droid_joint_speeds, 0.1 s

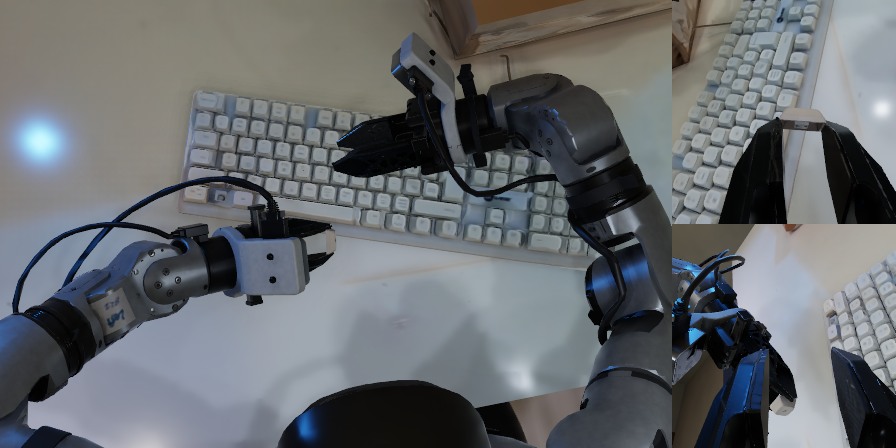R joints -51 -34 17 20 51 60 60, 303 -20 125, 2 96 -27, 66 -22 -72, 34. L joints -80 69 -109 -10 -42 -22 -14, 236 17 69, 10 -86 -50, -95 6 -30, 21. Camera 107 27 953, 16 -3 -99, -18 -98 0

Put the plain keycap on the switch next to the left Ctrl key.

[0.01, -0.01, 0.00, 0.00, 0.00, 0.00, 0.01, 0.57, 0.30, 0.12, 0.08, -0.20, 0.15, -0.10, 0.85, 0.88]
